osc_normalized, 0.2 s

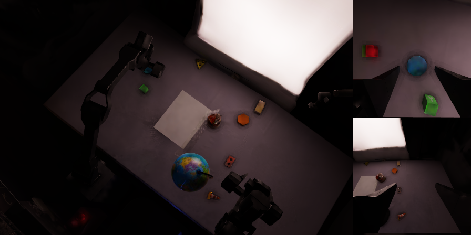R 346 -247 284, 77 0 -64, 1 -100 1, 86. L 498 390 40, 31 8 -95, 26 -96 0, 77. Camera 118 -104 1297, 22 18 -96, 65 -76 0

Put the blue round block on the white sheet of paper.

[0.000, 0.000, 0.000, 0.000, 0.000, 0.000, -1.00, 0.002, -0.001, -0.022, 0.000, 0.000, 0.000, -0.81]
